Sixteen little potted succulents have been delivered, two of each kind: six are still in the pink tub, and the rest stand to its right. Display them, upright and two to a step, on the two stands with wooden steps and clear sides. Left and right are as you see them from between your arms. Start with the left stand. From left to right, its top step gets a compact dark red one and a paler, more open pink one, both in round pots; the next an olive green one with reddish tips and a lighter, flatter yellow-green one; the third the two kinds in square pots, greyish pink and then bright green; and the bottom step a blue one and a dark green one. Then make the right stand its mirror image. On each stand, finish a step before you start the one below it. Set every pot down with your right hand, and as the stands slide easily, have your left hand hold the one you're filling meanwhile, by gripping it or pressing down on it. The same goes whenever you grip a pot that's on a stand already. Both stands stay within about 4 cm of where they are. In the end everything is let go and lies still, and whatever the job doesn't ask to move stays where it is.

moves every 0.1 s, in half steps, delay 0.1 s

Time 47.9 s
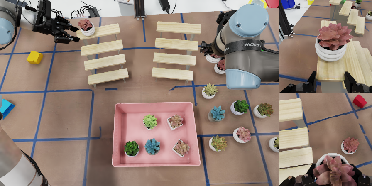C566 R570654359510593536596500473062 L428656392575564514518500402052

R302462653498444501490
R336470621498456501490
R308472622500450500490
R281474616500446500490
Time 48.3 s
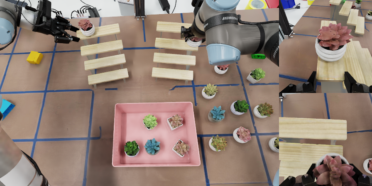C566 R553650375503593537600500490062 L428656392575564514518500402052

R321482590500456500490
R287482589500450500490
R261486580500446500490
R305490560500458500490
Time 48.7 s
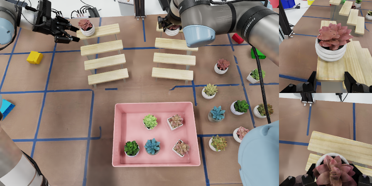C566 R527646389495593537599500513062 L428656392575564514518500402052

R280492553500452500490
R266496539500450500490
R248500528500446500490
R246504514500446500490
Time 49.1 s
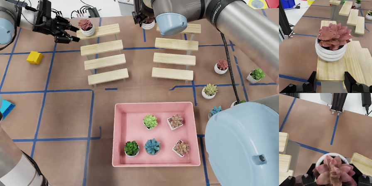C566 R501645396488593535595500532062 L428656392575564514518500402052

R265506501500452500490
R302508493500460500490
R353508489500470500490
R404508489500480500490
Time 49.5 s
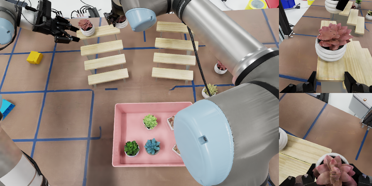C566 R473645397481593532586500551062 L428656392575564514518500402052

R444506491500488500490
R469506495500494500490
R484506497
R491506497
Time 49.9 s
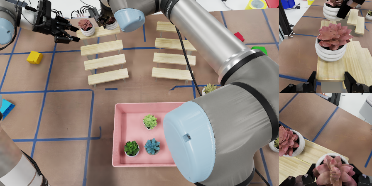C566 R464645397479593531583500556062 L428656392575564514518500402052

R493504498
R495504497
hold
hold
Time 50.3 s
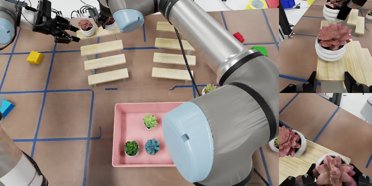C566 R463645396479593531583500557062 L428656392575564514518500402052

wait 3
R498508507
R494518515
R490526520
R490526520
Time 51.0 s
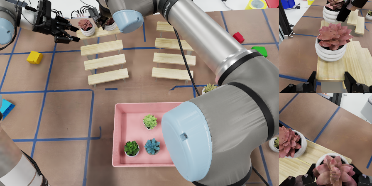C566 R463647397479593531583500556062 L428656392575564514518500402052

R492526520
R493526517
R496522512
R497516509
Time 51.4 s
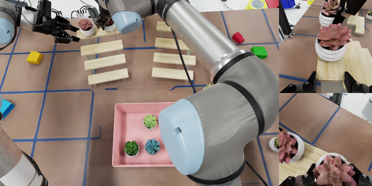C566 R462650399479593531583500556062 L428656392575564514518500402052

R498510507500500500515
R499506504500500500515
R501502504500500500515
R501500502500500500515
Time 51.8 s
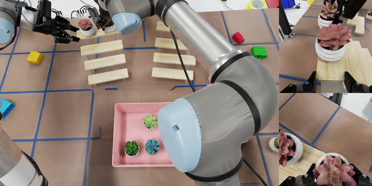C566 R461652400479593531583500556062 L428656392575564514518500402052

R501500502500500500515
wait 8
R511484484
R522466470
R531450454
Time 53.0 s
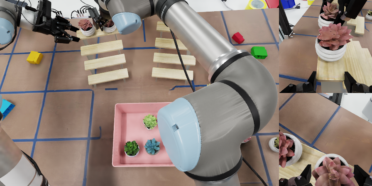C566 R462652399479593531583500556077 L428656392575564514518500402052

R539434445
R541430440500500500507
R543428438500500500507
R532442451500500500507
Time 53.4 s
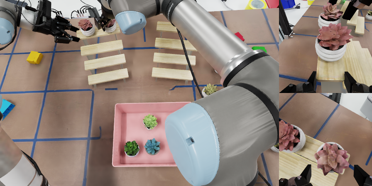C566 R465646394479593530583500556077 L428656392575564514518500402052

R522460465500500500507
R514474479
R507486489
R504492494
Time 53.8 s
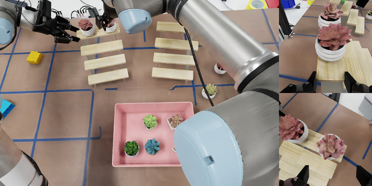C566 R469640389479593530583500556084 L428656392575564514518500402052

R503494497
R501496497
hold
hold
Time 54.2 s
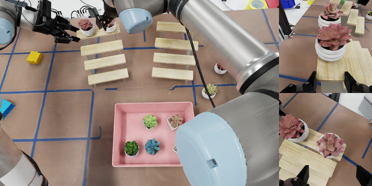C566 R470639388479593530583500556084 L428656392575564514518500402052

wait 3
R502502499
R510502497500506500500
R522504491496512501500
R539504485494522502500
R556506478492530501500
R574508469490540501500
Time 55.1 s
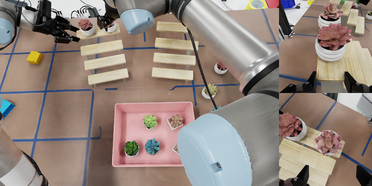C566 R471639388480593530584501554084 L428656392575564514518500402052

R590510460488550502500
R605514449485558501500
R619516438484566501500
R630520428482574502500
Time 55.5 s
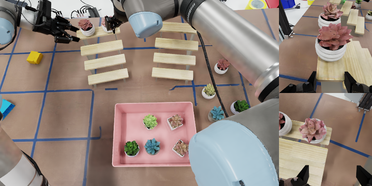C566 R482641383485595528593504535084 L428656392575564514518500402052

R641524416481580500500
R650528405481586500500
R658532391483592499500
R662536379484596497500
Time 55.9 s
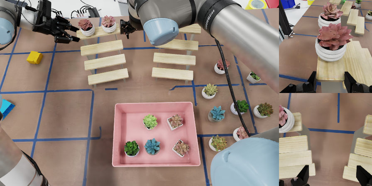C566 R496643375492597525599506508084 L428656392575564514518500402052

R666538365486600496500
R667542355487602494500
R668546344489604493500
R665548336491606492500
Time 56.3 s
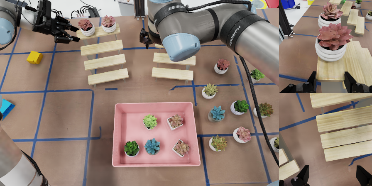C566 R515647360502598519595504468084 L428656392575564514518500402052

R663552329492606490500
R658554322494606489500
R653558317496604487500
R645558313498602486500
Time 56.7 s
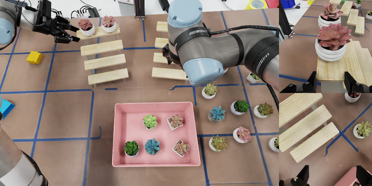C566 R537654338514598511568499427084 L428656392575564514518500402052

R637560314499598485500
R627560315501594483500
R617560318503590482500
R608560323503586482500
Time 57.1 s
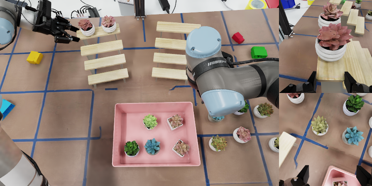C566 R554661315523597503532495405084 L428656392575564514518500402052

R598558331505580482500
R587556343505574482500
R577552355505566484500
R566548369505560484500
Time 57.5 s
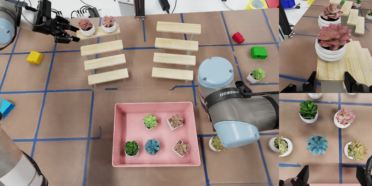C566 R566667295530595495498495400084 L428656392575564514518500402052

R557542385506552485500
R546536403504544488500
R536528423503534491500
R526520443502524493500
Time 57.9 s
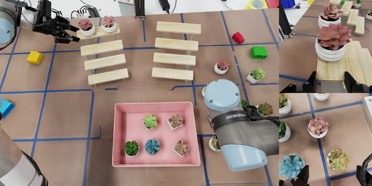C566 R573673281534594490476498403084 L428656392575564514518500402052

R516514465501514496500
R510508480501508496500
R505504490
R503502495
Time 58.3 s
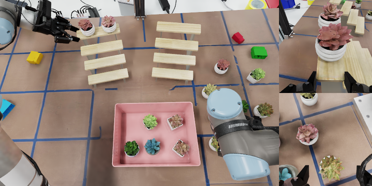C566 R576674276535593488468500405084 L428656392575564514518500402052

hold
hold
hold
hold
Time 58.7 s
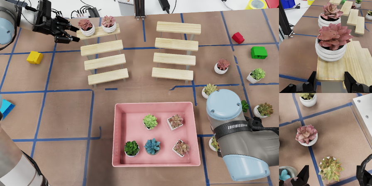C566 R576675275536593488468500405084 L428656392575564514518500402052

hold
R500512500
R500524500
R500536500
R498544501
R498548501
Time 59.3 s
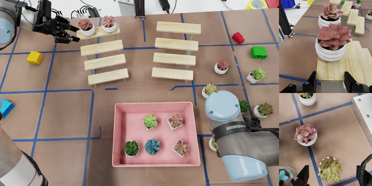C566 R576677275536593488468500405084 L428656392575564514518500402052

R498548501
R498550501
R499544503
R501544502
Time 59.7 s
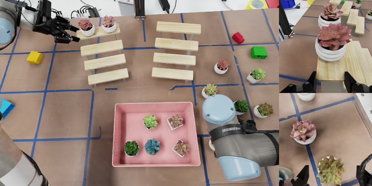C566 R576683275536593488468500405084 L428656392575564514518500402052

R501544502
R501546502
R500548500
R500548500
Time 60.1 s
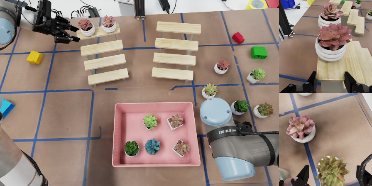C566 R576688275536593488468500405084 L428656392575564514518500402052

R500550500
R501546502
R501538502
R501532502
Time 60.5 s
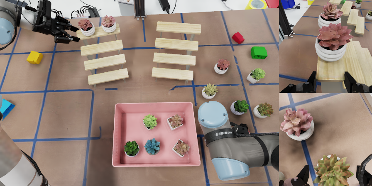C566 R576694275536593488468500405084 L428656392575564514518500402052

R501522502500500500460
R501514502500500500460
R501508502500500500460
R499506498
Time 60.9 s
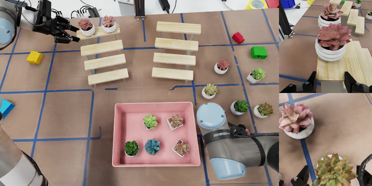C566 R576697275536593488468501405079 L428656392575564514518500402052

R497498497498500501460
R500500500
R500500500
hold
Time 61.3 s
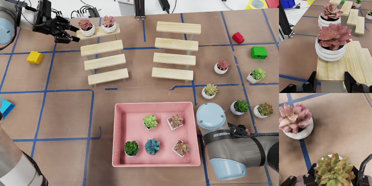C566 R576696275536592488468500405059 L428656392575564514518500402052

R501500502500500500514
R501478504502500499460
R500456506503500501460
R497414518503500501460
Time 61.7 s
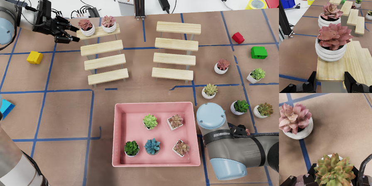C566 R576696275536592487468500405059 L428656392575564514518500402052

R494380532
R487368563
R480364593501500502460
R483396582500500500460
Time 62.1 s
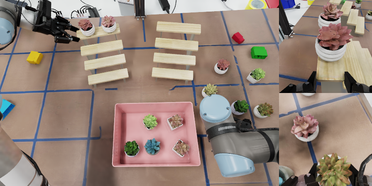C566 R575686277536593488468500405056 L428656392575564514518500402052

R486430561500500500460
R491458537
R494480519
R497490511
